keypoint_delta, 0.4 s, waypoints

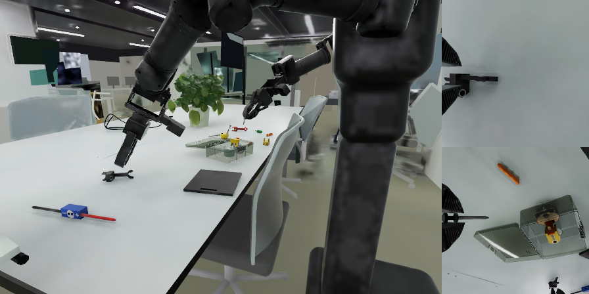R 118 174 1122, -64 67 -38, -62 -74 -24, 10. L -301 243 697, -48 88 -3, 7 0 -100, 22. Camera 297, 0 28 96, 100 1 0

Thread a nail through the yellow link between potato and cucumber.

R491493475488485492509500487 L506511498500500496501501505
